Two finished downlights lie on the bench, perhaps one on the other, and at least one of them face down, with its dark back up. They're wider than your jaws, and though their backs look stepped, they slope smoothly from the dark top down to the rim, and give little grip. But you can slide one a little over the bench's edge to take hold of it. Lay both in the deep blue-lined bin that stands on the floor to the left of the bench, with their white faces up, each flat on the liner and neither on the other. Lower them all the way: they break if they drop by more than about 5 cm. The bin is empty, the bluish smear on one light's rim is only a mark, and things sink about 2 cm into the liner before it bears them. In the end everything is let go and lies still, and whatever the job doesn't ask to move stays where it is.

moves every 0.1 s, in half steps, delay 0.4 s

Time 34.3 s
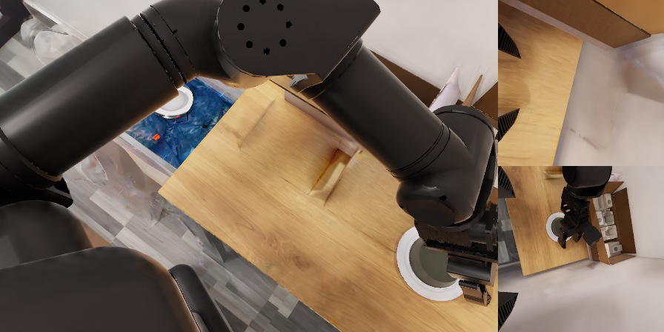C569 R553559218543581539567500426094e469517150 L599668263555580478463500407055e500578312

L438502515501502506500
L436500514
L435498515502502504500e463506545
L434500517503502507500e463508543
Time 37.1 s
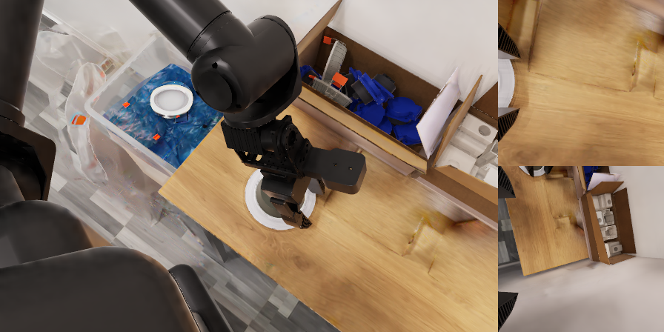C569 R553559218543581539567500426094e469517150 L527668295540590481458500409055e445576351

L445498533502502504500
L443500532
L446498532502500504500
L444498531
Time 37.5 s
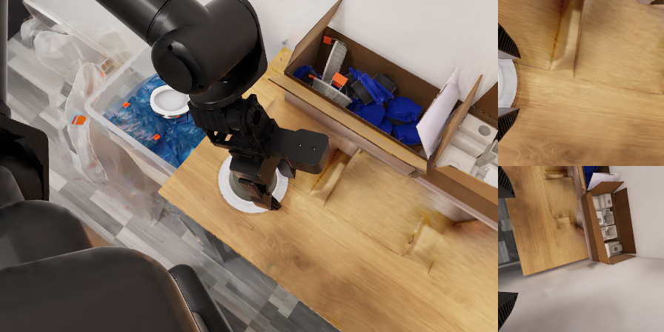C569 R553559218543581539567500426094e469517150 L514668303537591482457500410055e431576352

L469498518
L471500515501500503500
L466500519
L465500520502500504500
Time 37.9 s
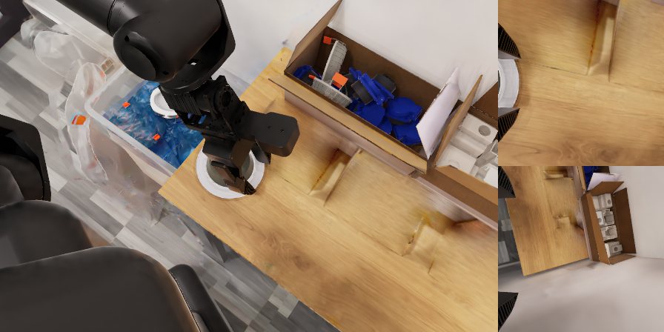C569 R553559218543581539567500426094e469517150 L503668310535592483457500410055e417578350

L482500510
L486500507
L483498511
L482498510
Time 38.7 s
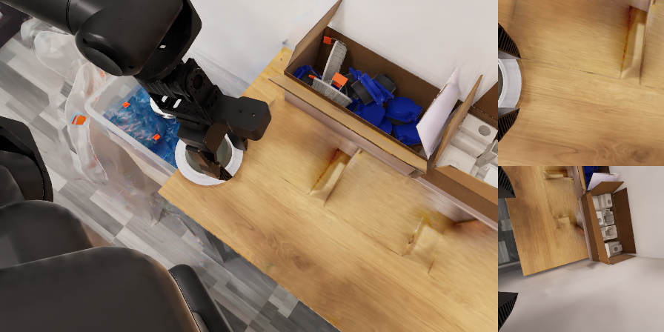C569 R553559218543581539567500426094e469517150 L493667316532593484456500410055e404582346

L488498507
L492500505
L496500502
hold
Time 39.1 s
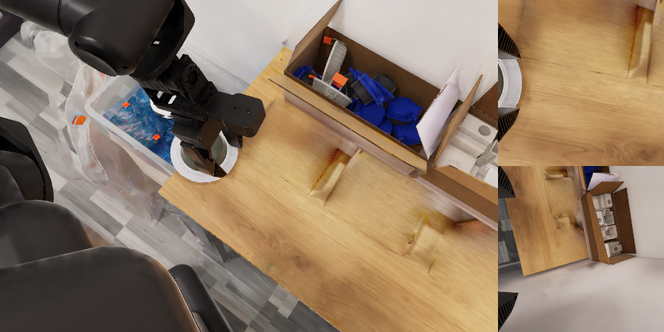C569 R553559218543581539567500426094e469517150 L491667317531594484455500411055e402583345

hold
hold
L510488495498496499500
L525476488495492497500
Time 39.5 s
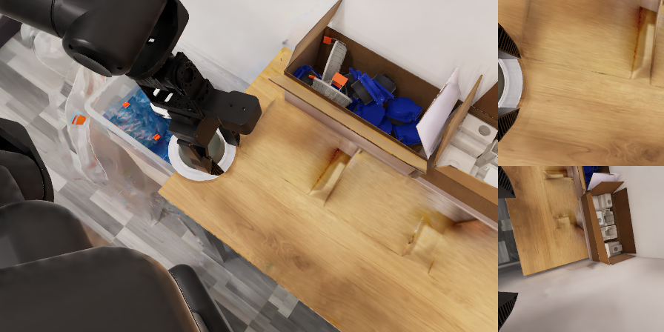C569 R553559218543581539567500426094e469517150 L489667318531594484455500410055e400584344

L521470497490482489500
L507470504485474486500
L498476503481470485500
L501478503481472485500
L496482502480472487500
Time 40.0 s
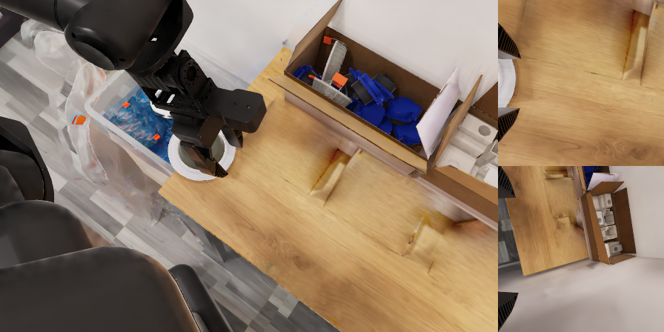C569 R553559218543581539567500426094e469517150 L492664316534593483460498408055e400584344

L495482504478472486500
L488482507478474486500
L484480506478474486500
L477480509477474488500
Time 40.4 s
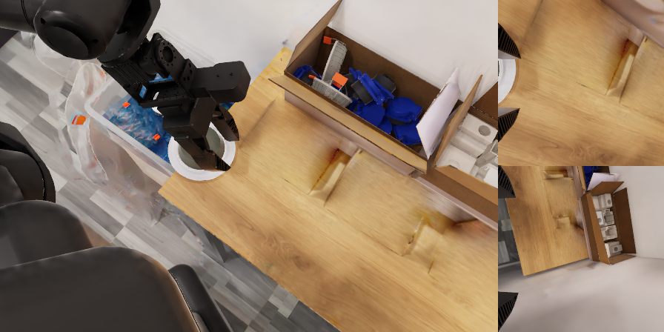C569 R553559218543581539567500426094e469517150 L492660316545587479477489403055e390589337

L470480509475474486500
L465482513475474486500
L461482515474474488500
L460484517474476488500
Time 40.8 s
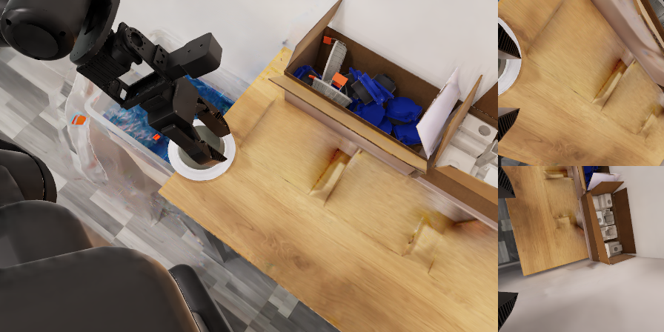C569 R553559218543581539567500426094e469517150 L489656317558578477494475403055e378597325

L459486516474476488500e477526421
L459490519473476487500e483524427
L463490517473478487500
L462498518472478489500
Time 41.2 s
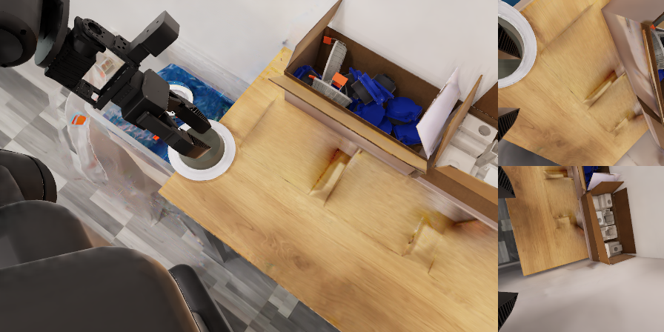C569 R553559218543581539567500426094e469517150 L482652319570566473509455411055e367603306

L464500515470480488500
L465506513470480488500
L464508512470482488500
L464512512468484487500
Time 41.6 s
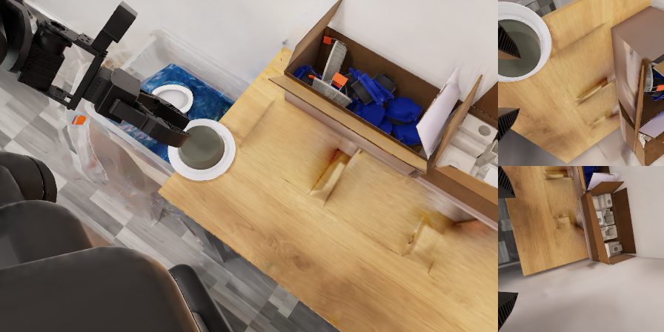C569 R553559218543581539567500426094e469517150 L474649321580553473517437424055e364607292

L462516514468484487500
L465522513467484488500
L466524511467484488500
L470524509467486485500
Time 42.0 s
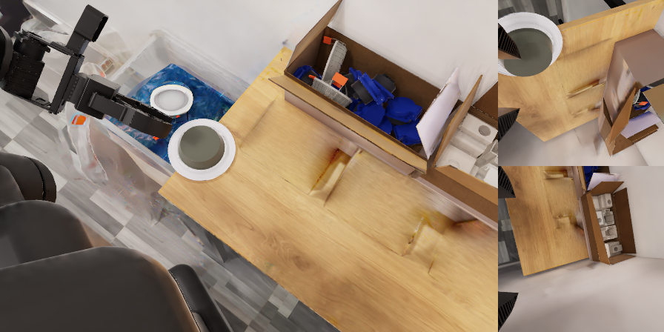C569 R553559218543581539567500426094e469517150 L468649323587541474518422440055e363607284

L475524510467488485500
L481534507467490485500
L488538504470492488500
L493528503481494492500
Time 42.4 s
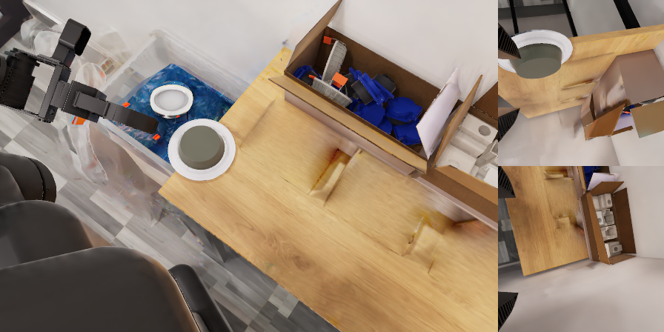C569 R553559218543581539567500426094e469517150 L460653326594524476514408465055e363609281

L496522502487496494500
L497524501489498495500
L499524502491498496500
L501520503492498497500
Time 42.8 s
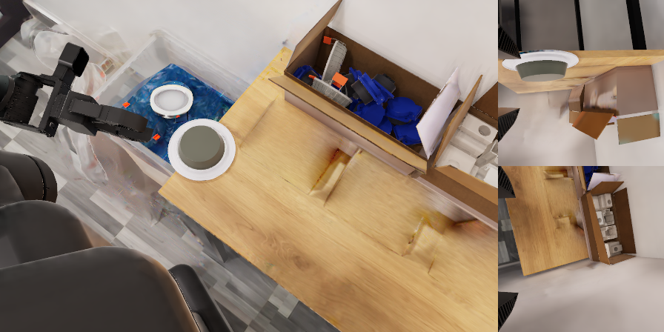C569 R553559218543581539567500426094e469517150 L456659327597510479507401486055e365613283

L499516502493500496500
L499514502495500497500
L501514503494498498500
L500512500494498498500
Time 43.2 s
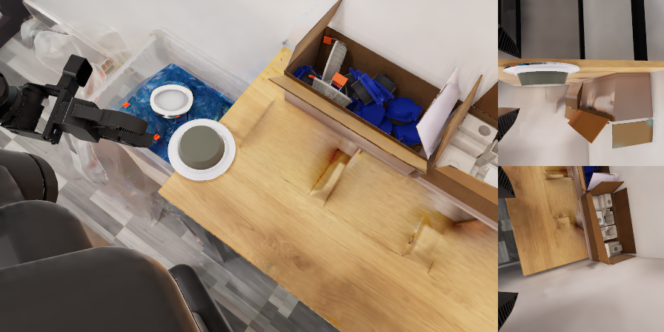C569 R553559218543581539567500426094e469517150 L456663327598505480504400494055e366615284

L500512500495500497500
L500508500
hold
hold
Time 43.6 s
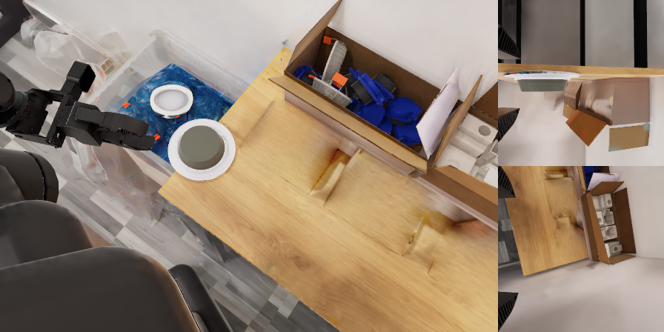C569 R553559218543581539567500426094e469517150 L455666327598502480502400498055e367617285

hold
hold
L530498505
L558496509
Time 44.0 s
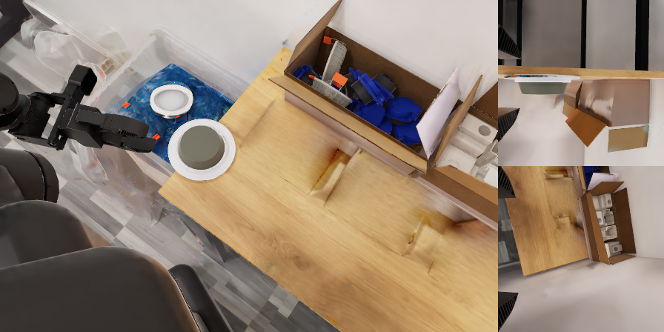C569 R553559218543581539567500426094e469517150 L455667327598500480500400500055e368618286

L570490503499500497495
L569492497499500497495
L554496494
L539496495
L533496493
L534496491
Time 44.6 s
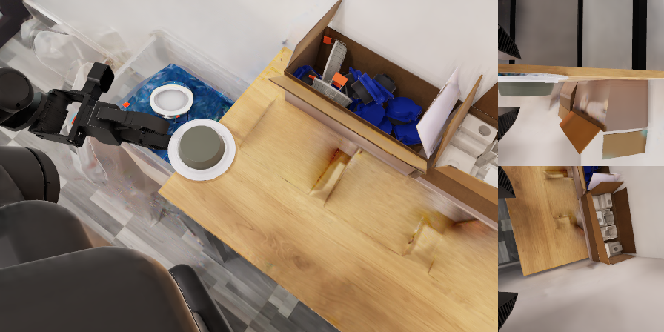C569 R553559218543581539567500426094e469517150 L466667328598501481501400500053e371622288

L520496494500500500460
L507496497500500500460
L501498498500500500460
L501500496498500499470
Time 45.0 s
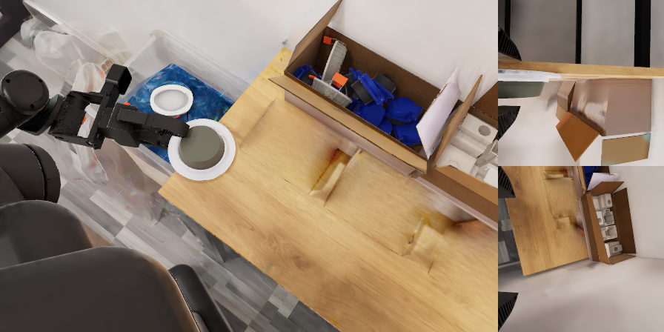C569 R553559218543581539567500426094e469517150 L474666327598501481501400500051e373626288

L501500496498500499470
L501500496500502500470
L499486497
L498470499
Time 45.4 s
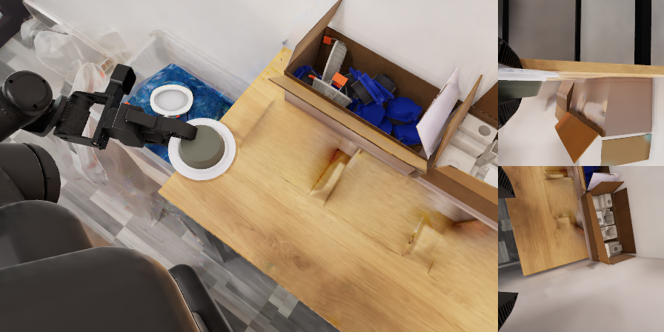C569 R553559218543581539567500426094e469517150 L476666327598501481501400500030e374627288

L496460502
L493460507
L496474507
L497490505
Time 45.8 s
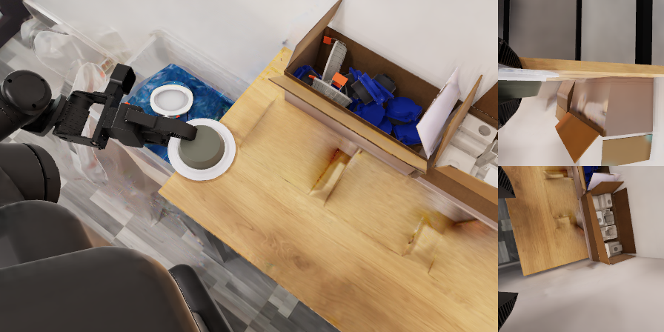C569 R553559218543581539567500426094e469517150 L476665326598501480501400501030e374626288

L497496505
L498496506
L498496506
L498496506
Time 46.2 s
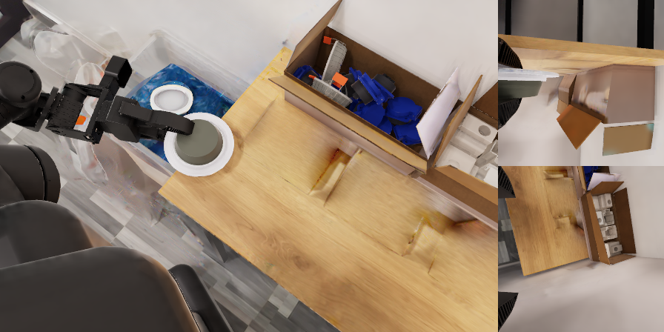C569 R553559218543581539567500426094e469517150 L476659327598501480501400501030e372624287

L499496504
hold
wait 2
L475496520514492500490
L452494538529488502490
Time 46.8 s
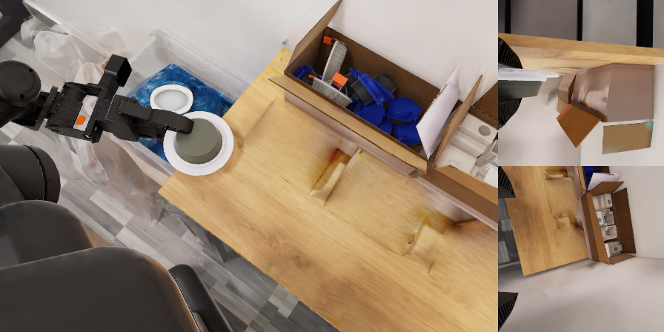C569 R553559218543581539567500426094e469517150 L475659327598501480501400500030e372624287

L465496525521490504490
L468494524521492504490
L454496534530490505490
L449494541536486507490
L455496533538486508490
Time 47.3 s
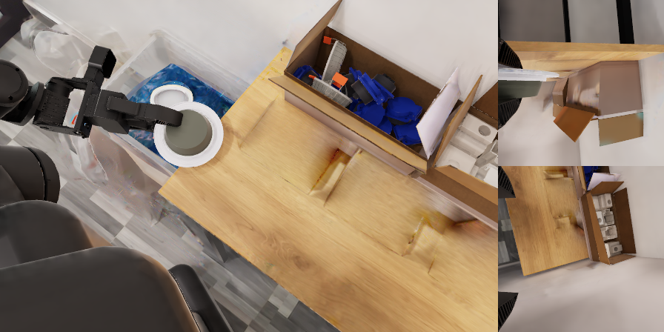C569 R553559218543581539567500426094e469517150 L470658332599504485502401488030e370622283

L464498526537488510490
L471500522534490510490
L477502521536490511490
L479506525536490511490
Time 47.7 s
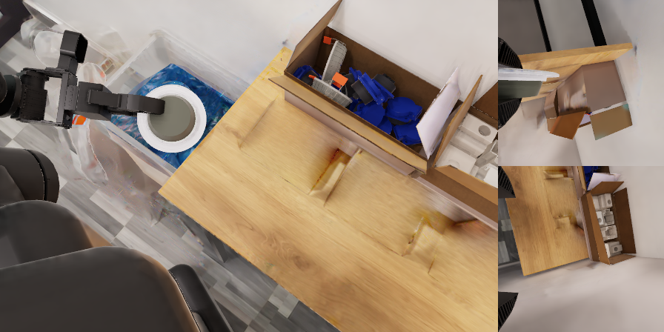C569 R553559218543581539567500426094e469517150 L461658339599510495508406467030e368620277

L483508527535492513490
L486510529535494513490e496490483
L489512531535494516490e497490491
L492522531534494517490
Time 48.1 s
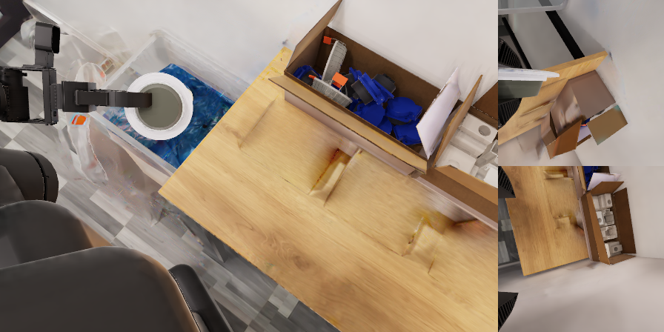C569 R553559218543581539567500426094e469517150 L455659344598518505518417447030e368619269

L495522533532496516490
L499522535532496516490e501500503
L500524536531496518490e497496508
L501532532530496520490
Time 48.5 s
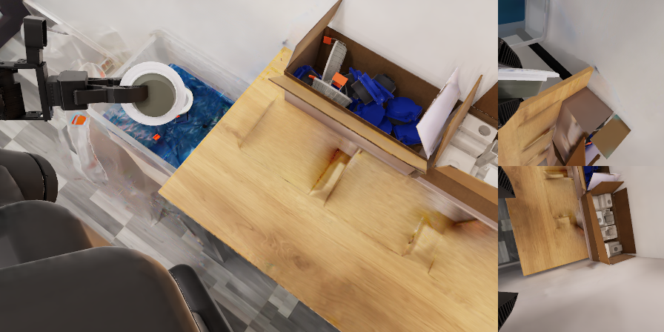C569 R553559218543581539567500426094e469517150 L451662352595526518530440426030e368618265

L503532533531498522490
L507530533531498522490e498502518
L510530533531500522490e496498524
L509536527527502525490
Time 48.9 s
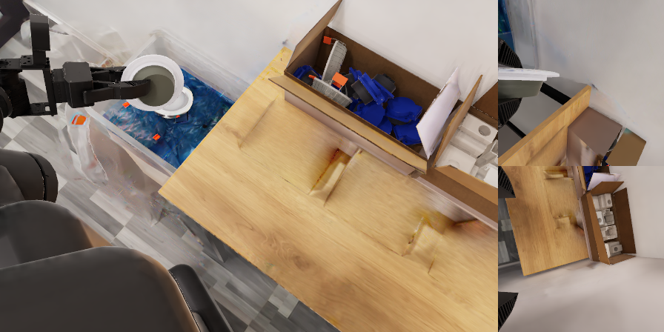C569 R553559218543581539567500426094e469517150 L450666359591532527539461416030e369619265

L509538527527502525490
L514534526527502525490
L515534521526502526490
L515532517526504526490
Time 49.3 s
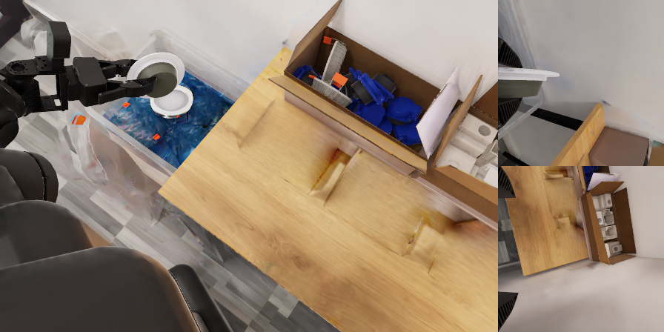C569 R553559218543581539567500426094e469517150 L451674368583542538544492411030e369620269

L518534512523504527490e496494528
L521538509521504530490e496494531
L521544501519506534490
L522544503517504533490
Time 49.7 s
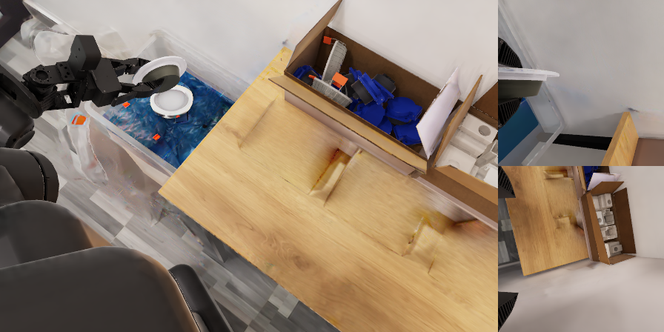C569 R553559218543581539567500426094e469517150 L451682373574550546542519411030e369621273

L528546501517506533490
L529550500514508533490
L530556498511508534490
L534558498511510534490
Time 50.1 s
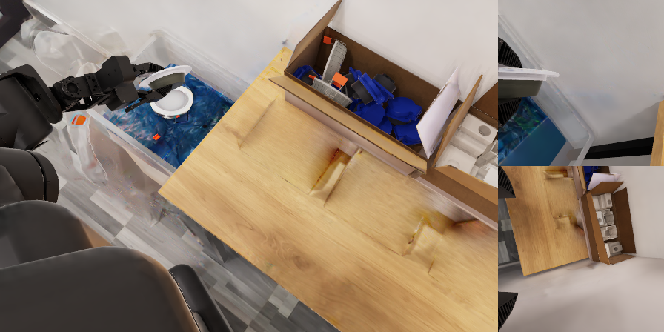C569 R553559218543581539567500426094e469517150 L453691376562559553533542415030e369621279

L537560498511512531490
L534564498509514530490
L524546499506510520490
L525544502505510518490
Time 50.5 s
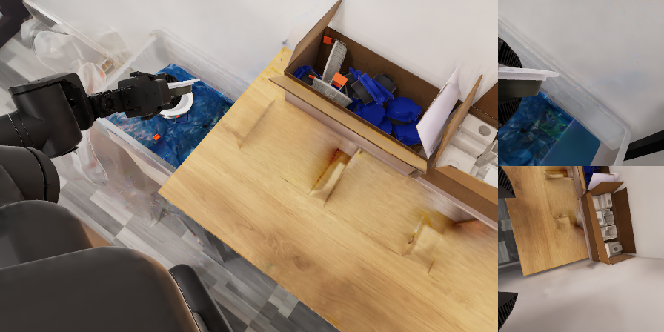C569 R553559218543581539567500426094e469517150 L457703377547568557516557419030e372623290

L527556503507514522490
L528554501507514519490
L529554502508514517490
L534558503508516517490
